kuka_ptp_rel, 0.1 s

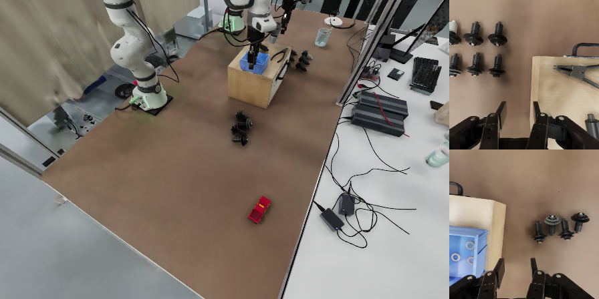R joints 8 3 14 -113 -3 115 14, 522 -319 301, 0 -4 -100, 17 -98 4, 42. L joints -33 21 -7 -93 3 113 -45, 523 118 275, 0 -1 -100, 9 -100 1, 42. Camera 845 -1142 858, -29 49 -82, 87 49 -2

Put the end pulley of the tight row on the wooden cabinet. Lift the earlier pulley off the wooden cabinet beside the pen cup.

R: PTP_REL {A1 -1.38, A2 0.64, A3 -1.29, A4 -1.25, A5 0.15, A6 1.84, A7 -2.81}
R: GRIP(42.4)
L: PTP_REL {A1 -1.25, A2 0.55, A3 -0.29, A4 2.74, A5 0.15, A6 -1.92, A7 -2.00}
L: GRIP(41.9)
